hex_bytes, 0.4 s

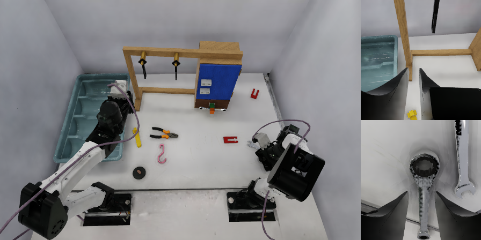R 425 922 327, -10 99 10, 80 2 60, 40. L -201 655 528, 7 6 100, 100 0 -7, 17. Camera 942, 1 85 53, 100 -1 0

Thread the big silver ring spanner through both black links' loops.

80980782D80080080091A800800800800800800CFD
